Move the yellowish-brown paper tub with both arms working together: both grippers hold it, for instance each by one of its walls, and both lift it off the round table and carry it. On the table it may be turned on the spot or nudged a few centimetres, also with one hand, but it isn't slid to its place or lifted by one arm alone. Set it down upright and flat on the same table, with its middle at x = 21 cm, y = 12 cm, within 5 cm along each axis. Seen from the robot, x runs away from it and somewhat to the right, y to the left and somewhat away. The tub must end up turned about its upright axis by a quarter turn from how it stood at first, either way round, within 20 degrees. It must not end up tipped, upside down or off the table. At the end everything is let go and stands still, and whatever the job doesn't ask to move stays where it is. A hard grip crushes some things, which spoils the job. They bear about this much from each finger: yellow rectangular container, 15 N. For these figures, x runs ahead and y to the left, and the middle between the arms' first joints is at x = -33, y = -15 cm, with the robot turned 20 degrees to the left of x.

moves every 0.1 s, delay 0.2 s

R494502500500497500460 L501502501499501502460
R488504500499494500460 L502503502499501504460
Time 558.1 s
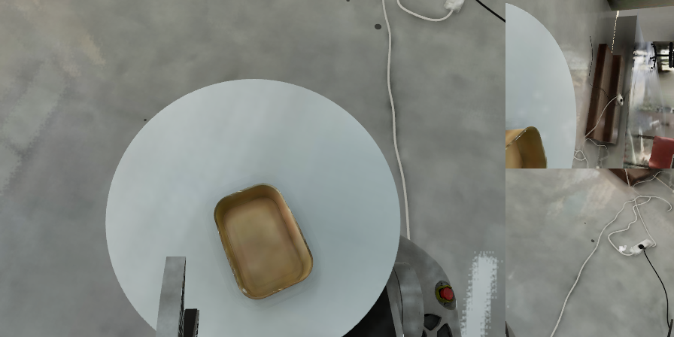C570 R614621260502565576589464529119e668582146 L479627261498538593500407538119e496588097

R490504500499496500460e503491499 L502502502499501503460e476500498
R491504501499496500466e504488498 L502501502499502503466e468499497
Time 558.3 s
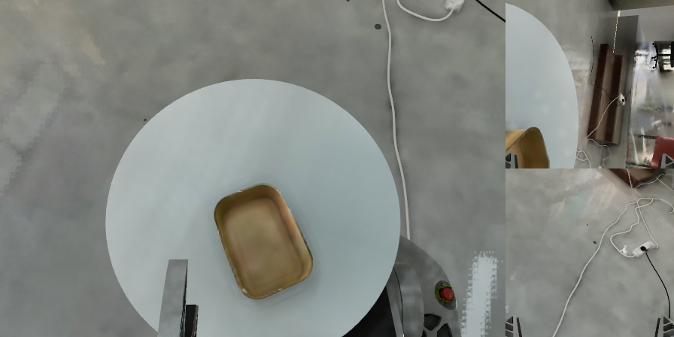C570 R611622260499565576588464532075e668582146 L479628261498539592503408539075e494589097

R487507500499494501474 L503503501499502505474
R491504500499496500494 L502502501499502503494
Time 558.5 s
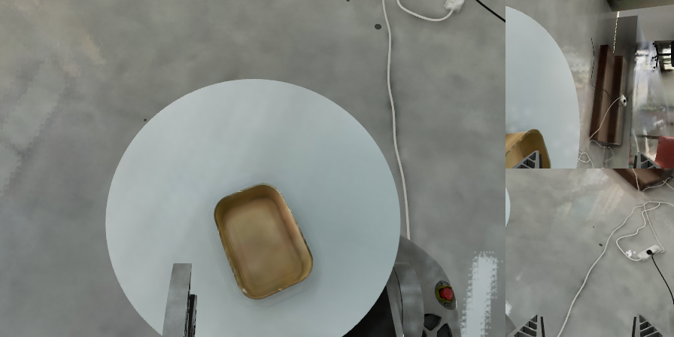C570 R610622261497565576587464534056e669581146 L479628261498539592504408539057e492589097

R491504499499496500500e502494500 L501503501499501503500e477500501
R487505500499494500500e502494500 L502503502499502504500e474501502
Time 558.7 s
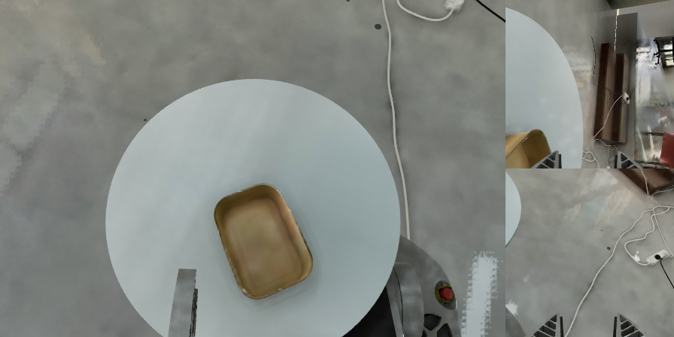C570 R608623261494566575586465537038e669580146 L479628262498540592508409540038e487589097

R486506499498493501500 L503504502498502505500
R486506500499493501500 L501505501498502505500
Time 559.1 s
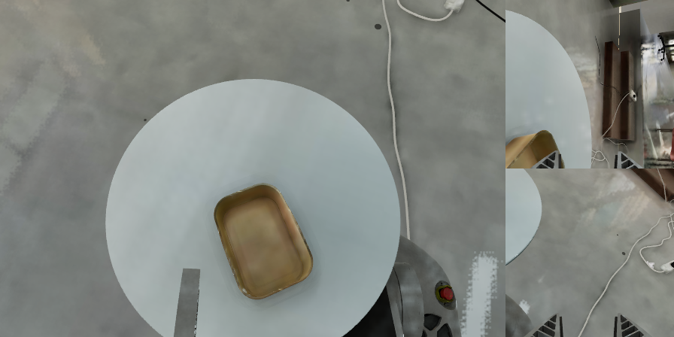C570 R602625261487567573582466546039e669579146 L480630262498542591514410542039e481590098

R486505501499493500500e503491503 L502504503499502505500
R486506499498493500500 L501504502499502505500
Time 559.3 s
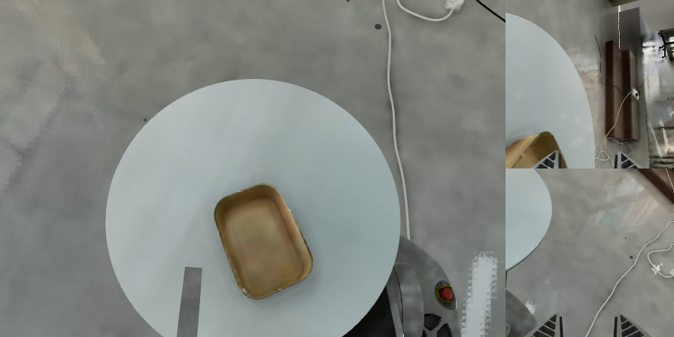C570 R600626261484567573580466549039e670578147 L480630263498542591518411542039e479591099

R486505500499493500500 L502504502499502505500
R485505501499493501500 L503504502498502505500
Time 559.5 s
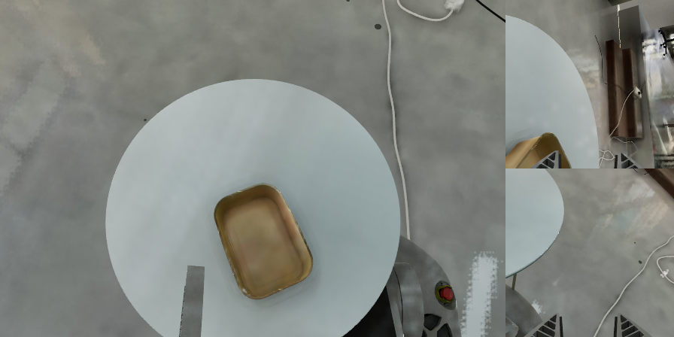C570 R597627261481568571578467553039e670577147 L480631263497543590521412542039e478591099

R485506501499494501500 L504504503498502505500
R486505502499494500500 L504502503499502505500
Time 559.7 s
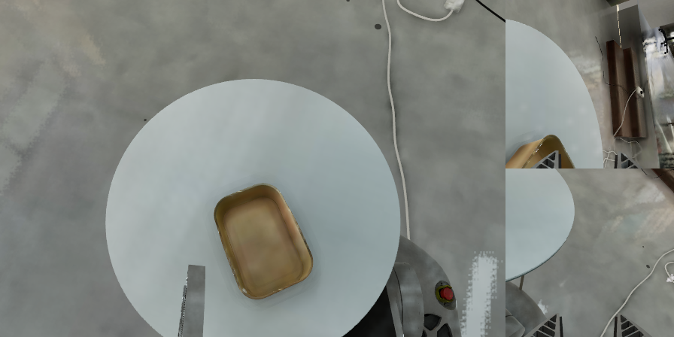C570 R594628261476568569575468558039e670577149 L480632263496544590525414544039e477592100

R485504501499493500500 L503502503499502505500
R485504501499493501500 L503504503498502505500
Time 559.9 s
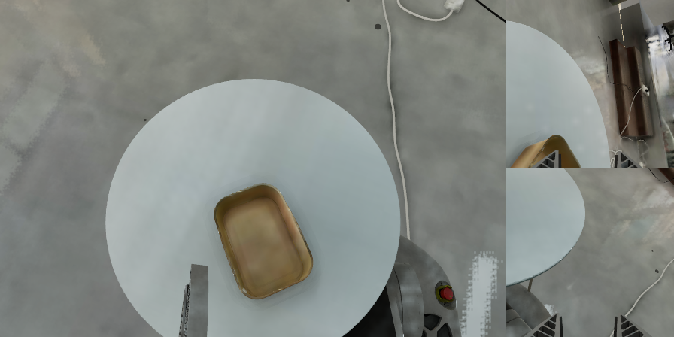C570 R592629261474569568573468560039e671576149 L481633263496545589528415544039e477593101

R485505501499493501500 L504504503499502505500
R486505501499493500500 L504503503499503504500
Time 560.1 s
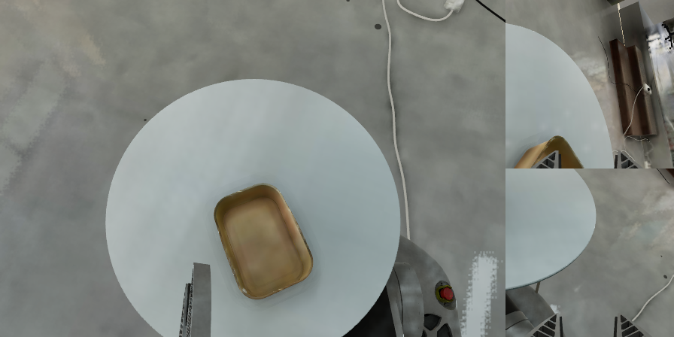C570 R588630261470569566570469565039e671576151 L481633264495546589532417545039e476595102

R486505501499493500500 L503504502499503504500e490504505
R485505501499493501500 L503504503499502505500
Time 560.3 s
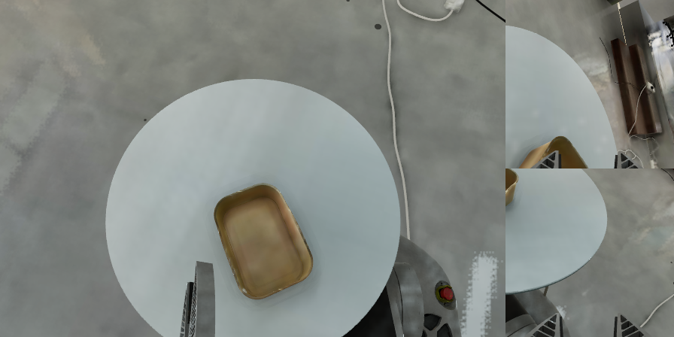C570 R586631261467569564567469567039e671575152 L482634264495546589535418545039e475595102

R485505501499494501500 L502504502498502505500
R485505500499494500500 L501503503498502505500
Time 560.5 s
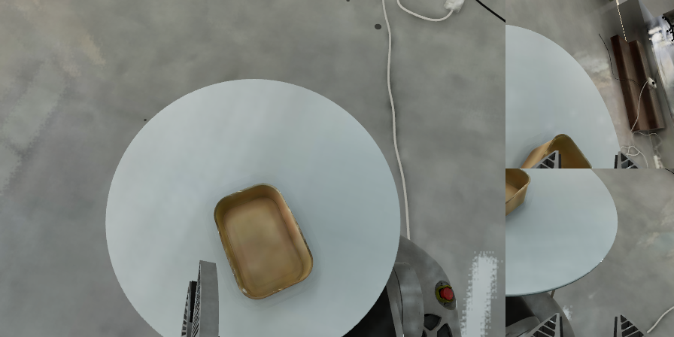C570 R583632261463570562563470572039e672574155 L483635265495547588539420545039e474596104

R485505500500493500500 L502502503499502505500
R485505501500493501500 L503502503499502505500
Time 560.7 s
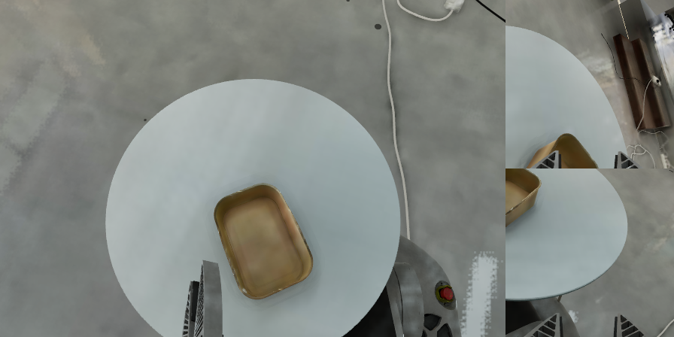C570 R581632261461570560561471574039e672574156 L482636265495548588541421546039e473597104

R485506500499493501500 L503504502498502505500
R486506500498493500500 L503504503499502505500
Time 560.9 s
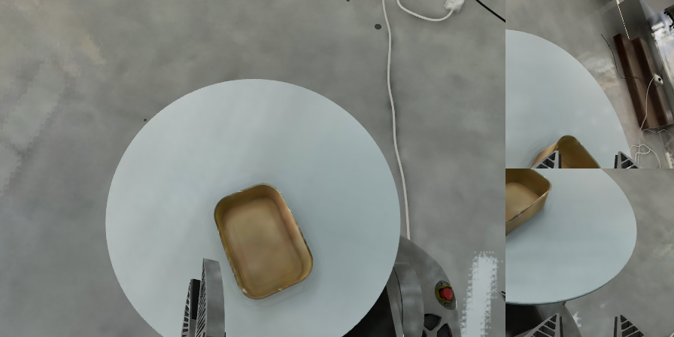C570 R578633262458570558558471576039e672573158 L483636265494548587544423546039e472598105

R486506500498493500500 L503504503499502505500
R485505501499493500500e500499514 L503504502499502505500
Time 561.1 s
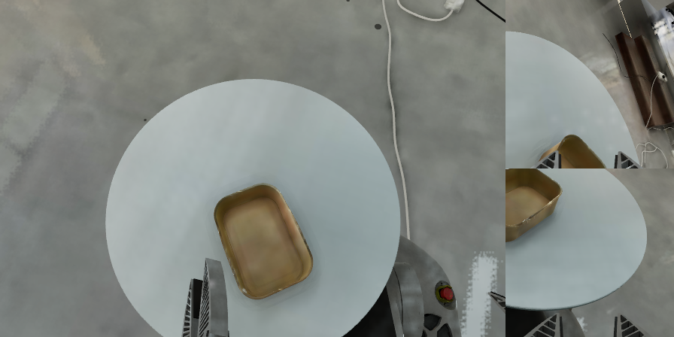C570 R574635262454570555553472580039e672571161 L483637266493549587548425546039e471600107

R485505501500493500500e500500514 L503503503498502505500e490505508
R486499506501493500500 L503504502498502505500e490505508
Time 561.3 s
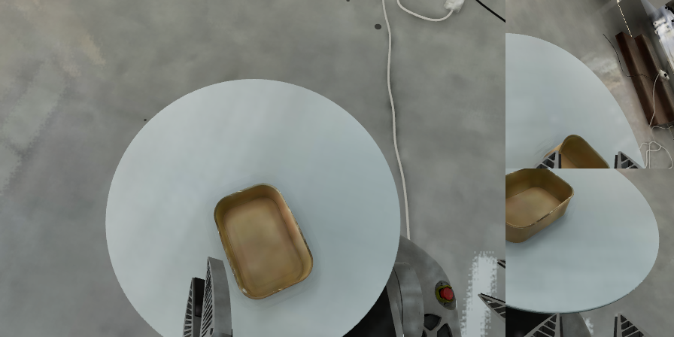C570 R571637260452571551549474583039e673571163 L484638266492549587551427546039e471601108

R486502503500493501500 L503502504499503505500
R486505502499493500500 L502504503499502505500
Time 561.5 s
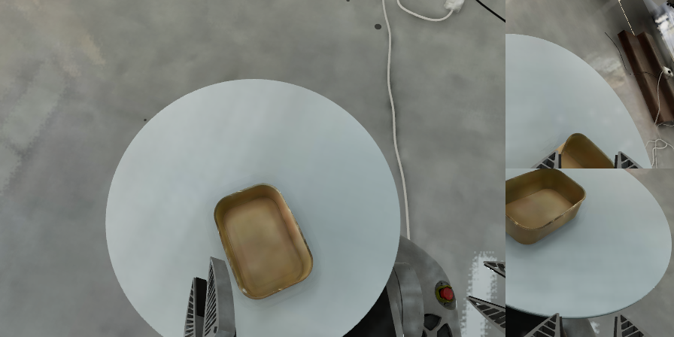C570 R569637261450571550546474585039e673570165 L484639266492550586554429546039e469601109

R486505501499494500500 L502504503499502506500
R486494511502493500500 L503504502498502505500
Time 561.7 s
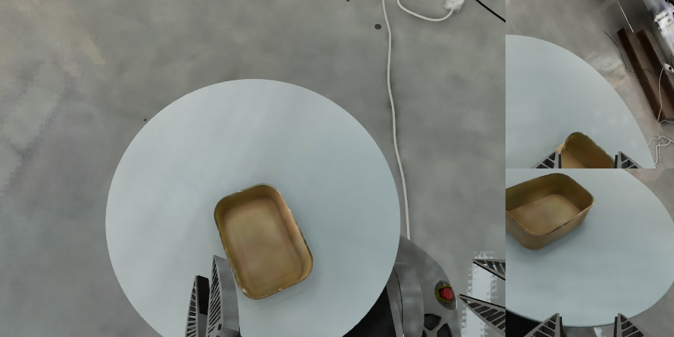C570 R566639261447571546542475587039e673570168 L484639267492551586557432546039e468602110

R485489514504493500500 L503504502498502505500
R486487516505493500500 L503503503499502505500
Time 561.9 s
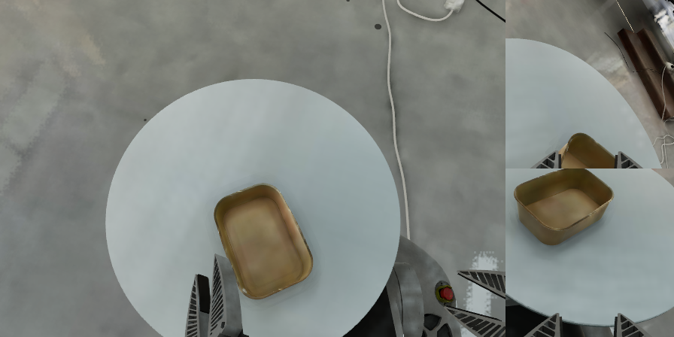C570 R563643258444573540538479590039e672572172 L485640267490552585560435546039e467604112

R486487515504493501500e495519518 L502504503499503505500
R486489514504493501500e490532515 L502504502498503505500
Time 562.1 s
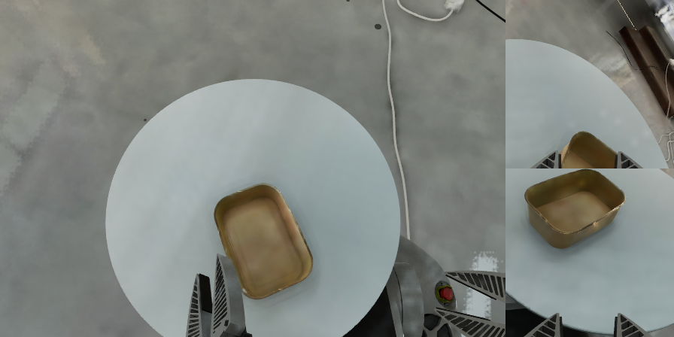C570 R561644259443573538534479592039e672574175 L485641268490552585562437546039e467604113

R485495509502494501500 L501503502498502505500e507507505
R484499505500494501500 L502503503499502505500e510508504
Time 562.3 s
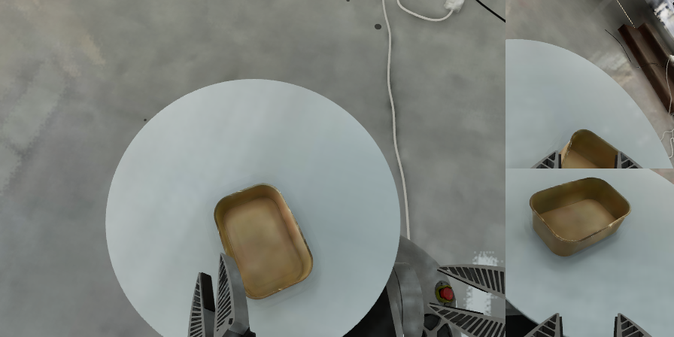C570 R558642260441572536529477593039e671577178 L486642268490553585565439546039e466605114

R485499506500494501500e486527514 L503503503499502505500
R486499507500494501500e486525513 L503503503499502505500
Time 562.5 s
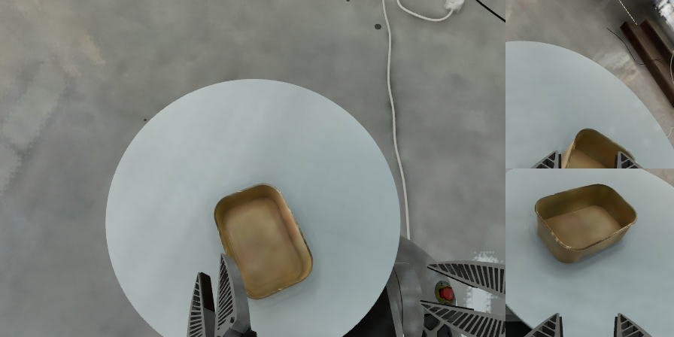C570 R555643261439572533525477594039e669583180 L486642268489553584568443545039e467606115

R485503502499494501500 L502503503499502505500
R485502503500494501500 L502504503498502505500e508507505
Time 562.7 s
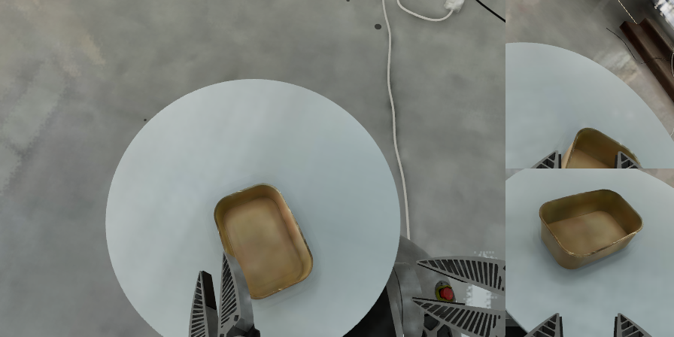C570 R552643262437572531521477595039e666588183 L486643269488553584570445545039e468607116

R485501504500493501500 L502504502498502505500e511507504
R485501503500493501500 L502503502499501504500
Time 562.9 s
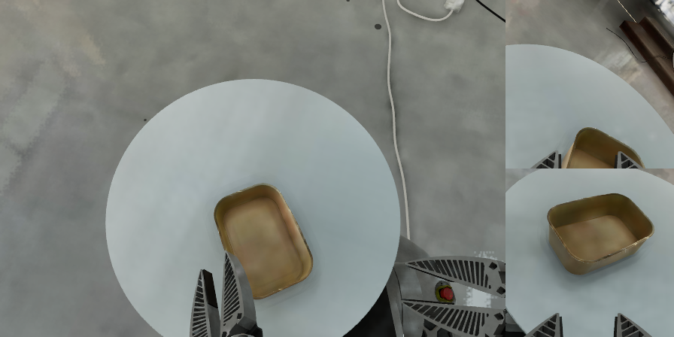C570 R549645262435572526516479596039e664592186 L487644269487554583574449544039e469609117

R486501504500494501500 L502503503499502505500
R485501503500494501500 L502504503498502505500
